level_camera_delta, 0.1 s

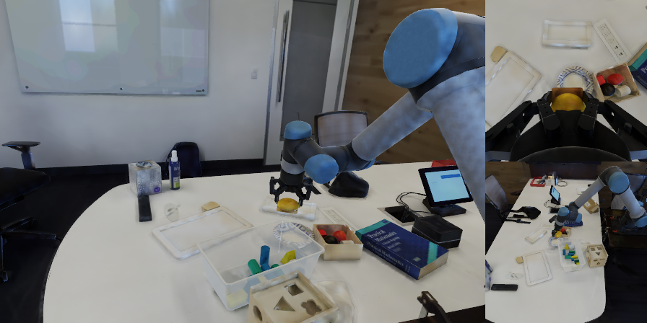R 184 476 943, 5 95 31, 98 2 -21, 64. Camera 650, 2 34 94, 100 -6 0

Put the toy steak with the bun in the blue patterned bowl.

R537534533501521500460
